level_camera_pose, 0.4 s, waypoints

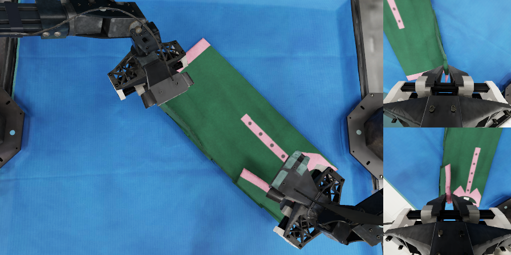R 211 692 11, -25 95 20, 59 -2 80, 11. L -55 692 231, 12 95 -28, -87 -4 -50, 12. Camera 792, 3 98 22, 100 -3 0
R553673253475595520559498580011 L486673308512595472413496450012

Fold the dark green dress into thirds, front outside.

R552637251471595513545501589000 L473637286516597480429498430000
